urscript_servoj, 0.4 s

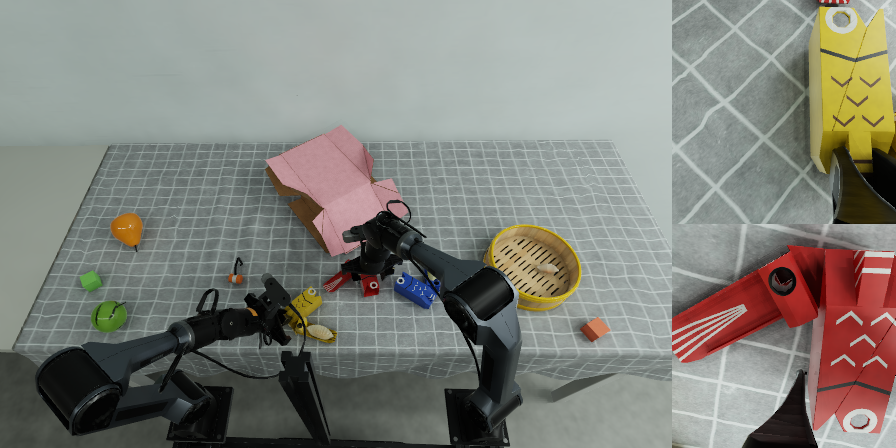R joints 35 111 -78 1 62 22, 298 -74 48, 1 1 -100, 21 -98 -1, 53. L joints -36 69 -19 -37 11 45, 193 130 44, 37 -41 -84, -73 -68 1, 12. Camera -154 -21 939, 57 3 -82, 2 -100 -2
servoj([0.6043, 1.9417, -1.3673, 0.0219, 1.0761, 0.3831]) # right
rq_move(119) # right
servoj([-0.6252, 1.2057, -0.3274, -0.6489, 0.1871, 0.7889]) # left
rq_move(225) # left

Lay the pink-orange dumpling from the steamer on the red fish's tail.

servoj([0.4927, 1.7642, -1.2837, 0.0145, 1.1121, 0.4865]) # right
rq_move(117) # right
servoj([-0.6244, 1.2050, -0.3256, -0.6489, 0.1871, 0.7907]) # left
rq_move(255) # left
